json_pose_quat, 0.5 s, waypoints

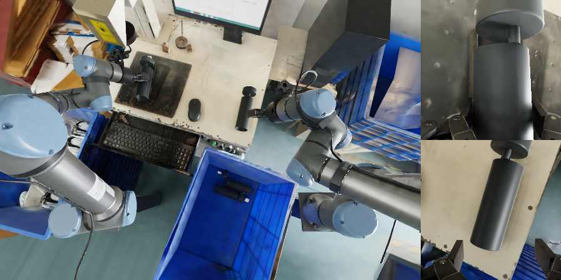R 389 -193 140, 25 29 -92, 8 -96 -28, 77. L 617 327 36, 35 -38 -86, -9 -92 37, 61. Camera 102 1 868, 24 0 -97, 0 -100 0
{"right": {"position": [0.389, -0.193, 0.140], "rotation": [0.146, -0.980, -0.021, -0.130], "gripper": 0.077}, "left": {"position": [0.617, 0.327, 0.036], "rotation": [0.196, 0.963, -0.011, 0.182], "gripper": 0.061}}

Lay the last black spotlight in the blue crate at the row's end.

{"right": {"position": [0.437, -0.188, 0.100], "rotation": [0.177, -0.969, 0.136, -0.108]}, "left": {"rotation": [0.194, 0.964, -0.011, 0.183], "gripper": 0.021}}
